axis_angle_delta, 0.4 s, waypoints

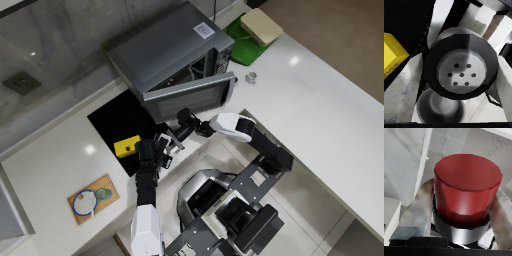R 391 38 113, 0 99 -17, -97 -4 -25, 56. L 378 49 148, 33 -43 -84, -89 -44 -13, 72. Camera 164 69 926, 26 -23 -94, -66 -75 0

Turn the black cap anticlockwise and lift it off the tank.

right position: -0.1 0.0 0.0; rotation: 0.12 -0.10 0.99 0.2; gripper: 1.6
left position: 0.2 0.1 0.0; rotation: 0.31 -0.74 0.60 0.7; gripper: 2.5
